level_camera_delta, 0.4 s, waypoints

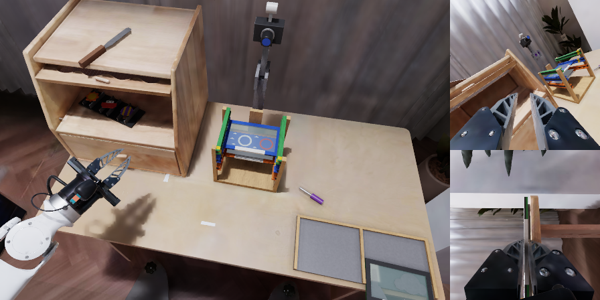R 455 849 86, 62 0 79, 0 100 0, 6. L -253 608 385, 61 0 79, 65 57 -50, 19. Camera 861, 0 83 56, 100 0 0

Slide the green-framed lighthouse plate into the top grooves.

R499479501500500500494 L500500500500500500501
